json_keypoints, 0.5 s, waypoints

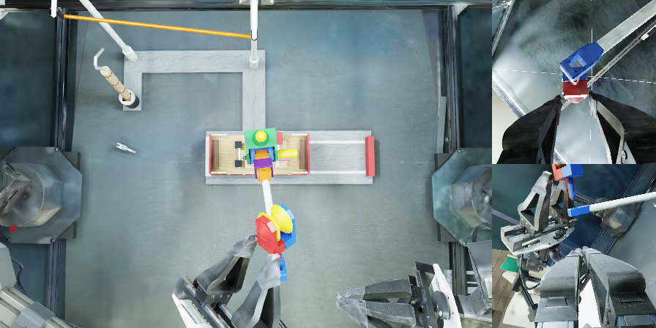R -121 -103 395, 23 97 -7, 55 -19 -82, 0. L -60 -3 447, 87 -46 17, 45 62 -64, 25. Camera -3 4 857, 8 2 -100, 1 -100 -2
{"right": {"points": [-149.0, -219.2, 403.4, -126.9, -100.8, 403.3, -115.9, -104.6, 387.0]}, "left": {"points": [-164.1, 51.9, 426.7, -49.3, 10.9, 432.8, -69.8, -17.2, 461.7]}}

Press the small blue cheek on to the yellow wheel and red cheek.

{"left": {"points": [-169.4, 47.3, 419.1, -59.3, 1.5, 435.6, -68.2, -11.1, 448.3]}}
